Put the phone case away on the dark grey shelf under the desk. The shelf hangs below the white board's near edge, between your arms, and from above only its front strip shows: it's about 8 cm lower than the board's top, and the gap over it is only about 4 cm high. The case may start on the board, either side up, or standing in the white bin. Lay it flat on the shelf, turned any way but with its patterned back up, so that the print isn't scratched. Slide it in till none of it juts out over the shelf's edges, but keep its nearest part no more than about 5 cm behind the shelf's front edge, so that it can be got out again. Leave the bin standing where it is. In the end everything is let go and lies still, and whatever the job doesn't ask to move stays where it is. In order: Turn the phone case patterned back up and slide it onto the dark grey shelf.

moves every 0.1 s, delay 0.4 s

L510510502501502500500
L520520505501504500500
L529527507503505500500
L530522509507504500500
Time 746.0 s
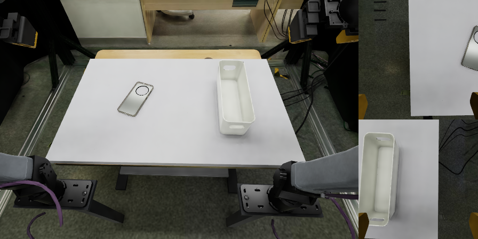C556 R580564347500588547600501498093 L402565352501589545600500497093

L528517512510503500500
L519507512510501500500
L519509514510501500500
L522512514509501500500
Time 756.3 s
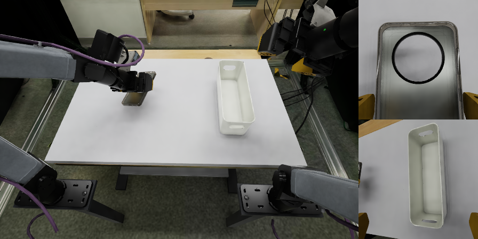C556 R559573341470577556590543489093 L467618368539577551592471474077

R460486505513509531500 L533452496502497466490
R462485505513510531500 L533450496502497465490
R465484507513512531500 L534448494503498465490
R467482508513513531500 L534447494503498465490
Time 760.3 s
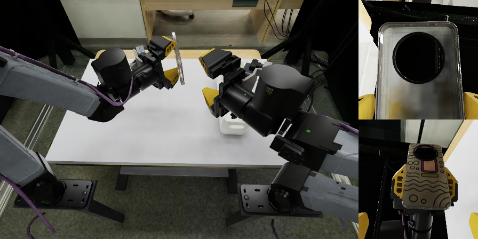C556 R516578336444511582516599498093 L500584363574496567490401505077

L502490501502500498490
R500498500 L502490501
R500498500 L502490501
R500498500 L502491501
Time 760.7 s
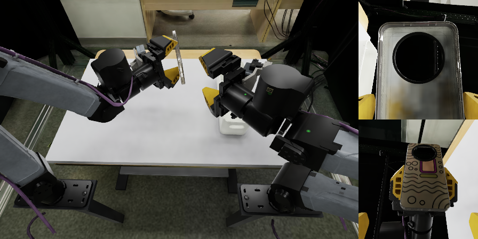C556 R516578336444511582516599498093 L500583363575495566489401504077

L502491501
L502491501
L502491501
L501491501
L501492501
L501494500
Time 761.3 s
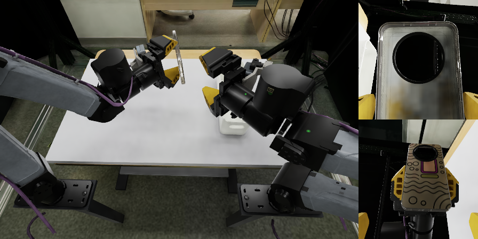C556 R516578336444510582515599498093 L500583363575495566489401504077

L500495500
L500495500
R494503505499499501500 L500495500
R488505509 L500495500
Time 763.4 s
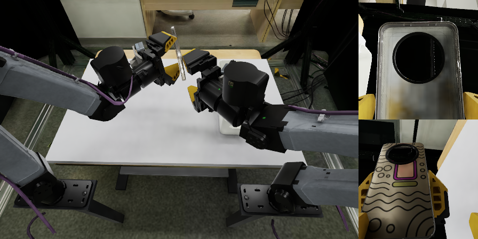C556 R507586346447514584515599492093 L500580364573492568487401503077

R487485498502494501500 L502500497
R487486498502494501500 L502500497
R487486498502494501500 L502500497
R487486498502494501500 L502501497
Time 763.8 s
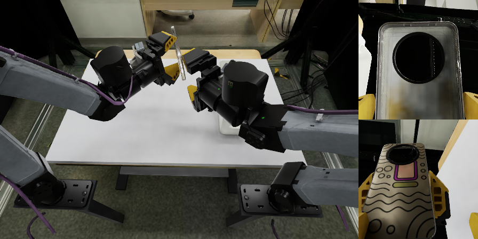C556 R506586347447514584514599493093 L500580364573492568487401502077

R487486498502494501500 L502500497
R487486498502494501500 L502500497
R488488497502494501500 L502501497
R489492496502494500500 L502501497
R489493496501494500500 L502501497
R490493496501494500500 L502502497
R494492493501494500500 L502502497
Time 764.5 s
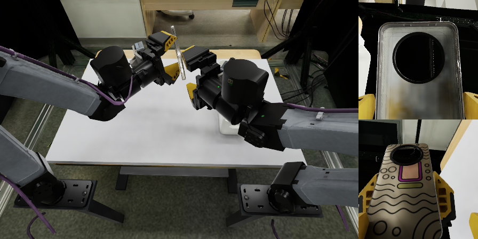C556 R506584347447512584513599494093 L500580364573491568486401502077

R498491490501494500500 L502502497
R506491485501494500500 L502502497
R513492481501495499500 L502502497
R519500481499497497500 L501502498
R520512484497498494500 L500502499
R517520488495499492500
R511523493495499492500
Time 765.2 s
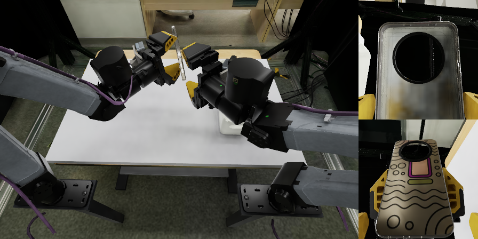C556 R506579345444508583510599497093 L500580364573491567486401502077

R511522495495500492500
R512520496496500493500
R513517495496500493500
R513515495497500494500
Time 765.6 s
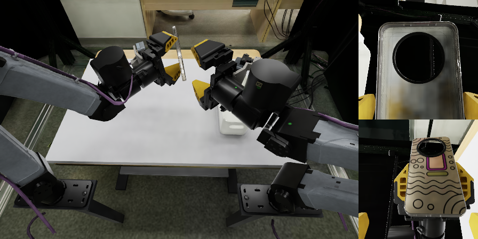C556 R510575339442504581507600500093 L501580363574491567486401502077

R512516495497500494500
R512517495497500493500
R510518496496500493500
R507518498496501493500
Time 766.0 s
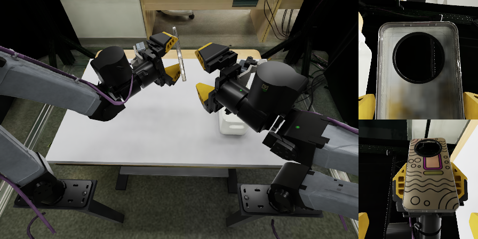C556 R513576338441505581508600499093 L501580363574492567487401503077

R505518500496501493500
R505517500497501494500
R505516501497501494500
R505515501497501494500
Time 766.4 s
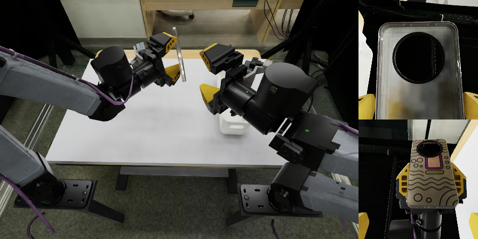C556 R515575336441505581507600499093 L501581363574493567488401503077

R504515500497501494500
R504515500498501494500
R505514501498501495500
R505514501498501495500
R505514501498501495500
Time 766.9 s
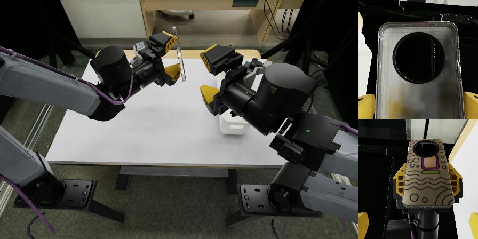C556 R515576336441507581508600498093 L501580363574492567487401503077

R504514500498501495500
R504514500498501495500
R505514501498501495500
R505514501498501495500
R505514501498501495500
R504514501498501495500
R504514500498501495500
R504514501498501495500
R505514501498501495500
R505514501498501495500
R504514500498501495500
R504514501498501495500
R504514501498501495500
R505514501498501495500
R499515505498501495500
R492517510498500495500
R486516515499500496500
R483512517500501497500
R486501514503501500500
R488491511505501502500
R489482510507501504500
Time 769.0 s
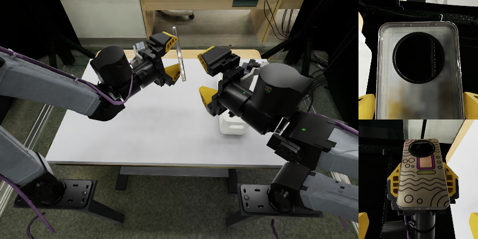C556 R514578337441509581510599497093 L501580363574492567487401503077

R490482510506501503500
R492483511505502503500
R494484508505501502500
R493486507504500502500
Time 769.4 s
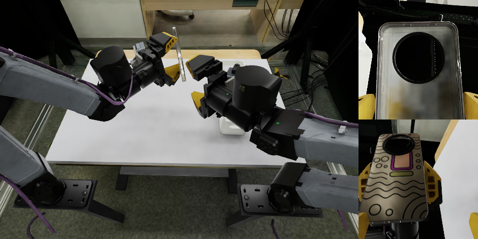C556 R508587341441516579516598491093 L501580363574492567488401503077

R492487506504500501500
R490488507504499501500
R490489505503498501500 L502499499
R491489502503497501500 L502499499
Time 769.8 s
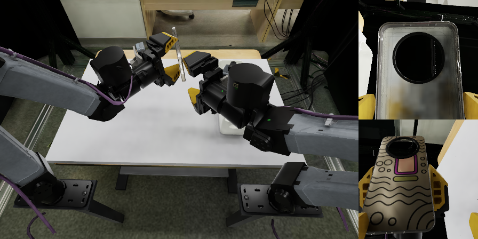C556 R507586344443514581514599493093 L500581363574493567488401503077

R491490500503497500500 L503499498
R492490499503496500500 L503499498
R492490499503496500500 L503499498
R492490499502496500500 L503499498
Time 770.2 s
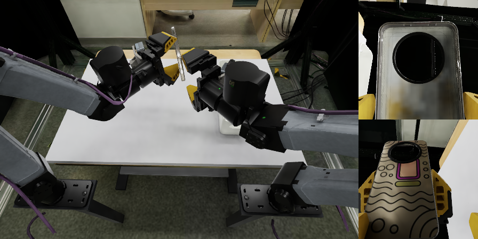C556 R506585346445513583513599493093 L500581364574493567488401503077

R492490499502496500500 L503499498
R492490499502496500500 L503499498
R492491499502496500500 L503499498
R492491499502496500500 L502499498
R493493498502496500500 L503500498
R493495498502496499500 L503501499
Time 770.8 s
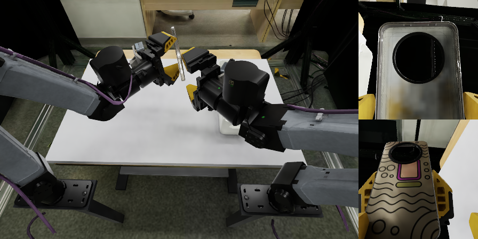C556 R506585347445513583513599494093 L500581364573493567488401503077

R493495498502496499500 L503501499
R493495498502496499500 L503501499
R493495497502496499500 L503501499
R493495497502496499500 L503501499
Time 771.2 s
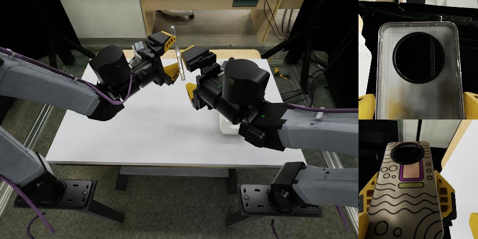C556 R506584347445512583513599494093 L500580364573492567487401502077

R493495498502496499500 L503501499
R493495498502496499500 L503501499
R493495498502496499500 L502501499
R493495498502496499500 L502501499
R493495497502496499500 L502501499
R497493498502496499500 L502501499
R500491498502496499500 L502501499
R499486498502496499500 L502501499
R497482497501496499500 L502501499
R494487497501497499500
R494494497 L498501503
R495504498499500497500 L495501506
R497504500499501498500 L495501507
R501503503499503498500 L495501507
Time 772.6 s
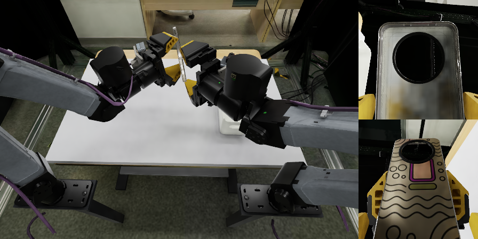C556 R504579347443509581511599497093 L501580362575492566487401503077

R504502504499504498500 L495502507
R505501504499504498500 L495501507
R506501504499504498500 L495502507
R506503504499504498500 L495501507
